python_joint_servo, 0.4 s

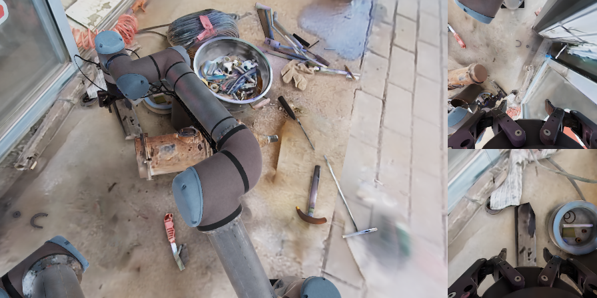R joints 123 -30 36 -96 -90 193, 650 188 73, 0 0 -100, 35 -94 0, 87. L joints -46 -53 -111 -86 71 43, 371 436 414, 47 0 -88, 3 100 1, 88. Camera 3 4 999, 46 -17 -87, -4 -98 17
right.servo_j([2.139, -0.532, 0.628, -1.672, -1.578, 3.367])
right.gripper.move(0.087)
left.servo_j([-0.796, -0.922, -1.932, -1.499, 1.240, 0.756])
left.gripper.move(0.088)

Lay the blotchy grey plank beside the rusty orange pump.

right.servo_j([2.136, -0.511, 0.738, -1.803, -1.578, 3.346])
right.gripper.move(0.088)
